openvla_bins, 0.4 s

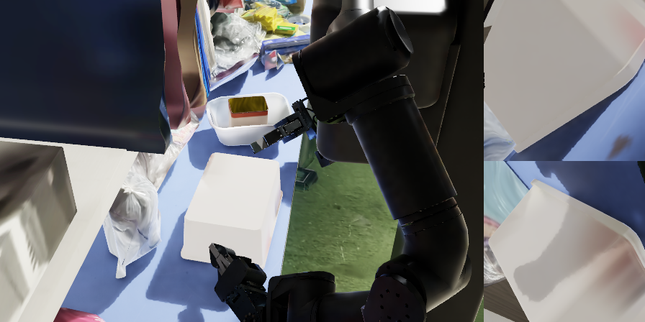R 40 -38 1458, -82 44 -37, 32 -19 -93, 85. L -47 176 1202, -45 -50 74, -58 79 18, 0. Camera 957, 0 -79 -61

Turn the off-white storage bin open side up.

121 136 128 114 126 123 203 128 128 128 128 128 128 0
